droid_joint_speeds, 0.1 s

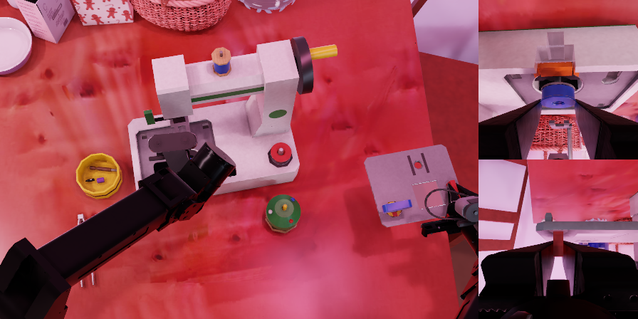R joints -45 63 37 -18 -43 -34, 287 -417 170, 85 14 -51, -16 99 0, 8. L joints -46 112 80 -34 -28 -45, 372 43 87, 59 6 -80, -11 99 0, 39. Camera -13 -43 1106, 36 -1 -93, -3 -100 0

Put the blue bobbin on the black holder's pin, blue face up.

[0.00, 0.00, 0.00, 0.00, 0.00, 0.00, 1.00, 0.03, 0.06, -0.04, 0.14, 0.00, 0.02, 0.67]
